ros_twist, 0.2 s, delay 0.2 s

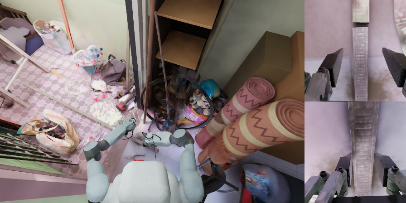R 416 31 18, 11 21 -97, -89 46 0, 32. L 505 196 85, 5 17 -98, 88 -47 -4, 56. Camera 26 -12 1563, 49 -3 -87, -2 -100 2

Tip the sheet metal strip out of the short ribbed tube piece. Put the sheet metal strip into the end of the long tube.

right_twist: {linear: {x: 0.004, y: 0.011, z: -0.001}, angular: {x: 0.00, y: 0.00, z: 0.00}}
right_gripper: {position: 0.026}
left_twist: {linear: {x: 0.000, y: 0.000, z: 0.000}, angular: {x: 0.00, y: 0.00, z: 0.00}}
left_gripper: {position: 0.056}
